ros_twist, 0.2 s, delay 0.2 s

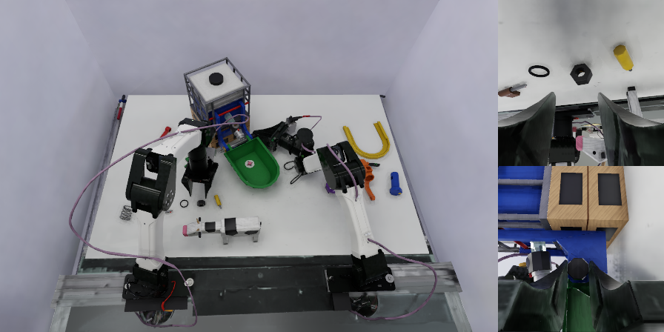R 530 -12 60, 59 81 1, 1 0 -100, 22. L 289 197 56, -22 0 -98, -19 -98 4, 48. Camera -169 60 981, 52 -3 -86, -3 -100 2

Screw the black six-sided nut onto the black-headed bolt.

right_twist: {linear: {x: 0.000, y: 0.000, z: 0.000}, angular: {x: 0.00, y: 0.00, z: 0.00}}
right_gripper: {position: 0.000}
left_twist: {linear: {x: 0.001, y: 0.000, z: -0.001}, angular: {x: 0.00, y: 0.00, z: 0.08}}
left_gripper: {position: 0.048}
